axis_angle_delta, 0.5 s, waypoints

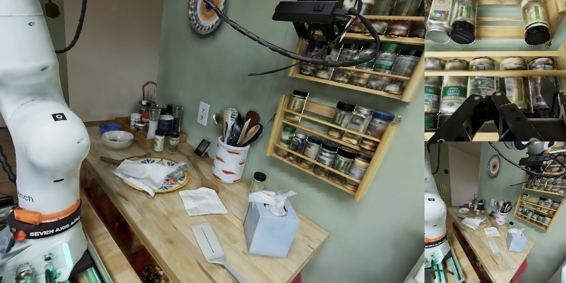R 605 -229 565, 70 0 -71, 0 100 0, 46. Camera -81 -524 514, 69 63 -37, 71 -68 17

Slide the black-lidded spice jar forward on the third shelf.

position: 5.8 0.0 0.0; gripper: 4.7
